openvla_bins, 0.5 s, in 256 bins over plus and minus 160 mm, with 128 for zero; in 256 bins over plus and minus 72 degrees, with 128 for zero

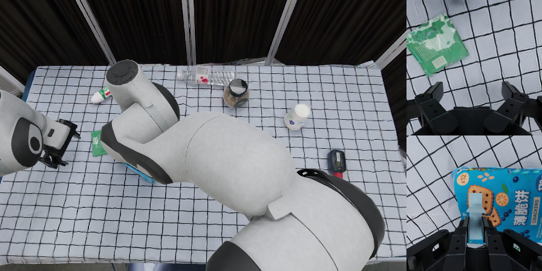R -166 -15 830, 0 36 93, -51 81 -30, 18. L -431 47 831, 7 36 93, -27 90 -33, 85. Camera 858, -1 -35 -94

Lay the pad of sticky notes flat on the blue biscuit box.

124 128 138 128 128 129 0 128 128 128 128 128 128 255
